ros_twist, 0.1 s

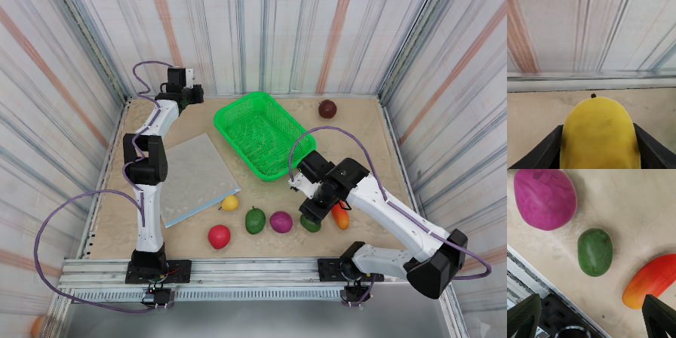R 150 -180 165, 10 6 -99, 76 -65 4, 71. L 648 222 137, 77 -18 -61, -8 -98 18, 45. Camera -165 3 956, 49 0 -87, -1 -100 0

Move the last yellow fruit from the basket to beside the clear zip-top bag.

right_twist: {linear: {x: 0.000, y: 0.000, z: 0.000}, angular: {x: 0.00, y: 0.00, z: 0.00}}
right_gripper: {position: 0.071}
left_twist: {linear: {x: -0.001, y: -0.002, z: -0.114}, angular: {x: 0.00, y: 0.00, z: 0.00}}
left_gripper: {position: 0.041}
